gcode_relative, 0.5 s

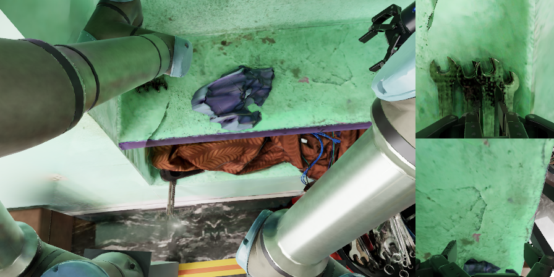R 567 -374 141, -4 42 -90, -99 -10 0, 87. L 587 239 32, 7 11 -99, -13 99 10, 27. Camera 73 1 759, 38 3 -93, 4 -100 -1

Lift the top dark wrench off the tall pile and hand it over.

T2 G91 G1 X-0.2 Y0.4 Z-0.3 A0.0 B0.0 C0.0 S0.0
